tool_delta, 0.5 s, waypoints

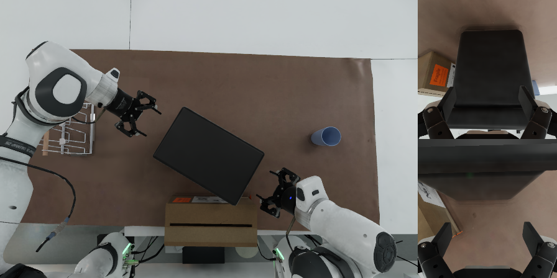R 192 678 -93, -39 89 24, 53 0 85, 88. L -194 675 113, 57 74 -37, 54 0 84, 88. Camera 878, 0 100 9, 100 0 0

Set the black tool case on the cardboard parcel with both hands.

R501489502500506498500 L495508509497497496500
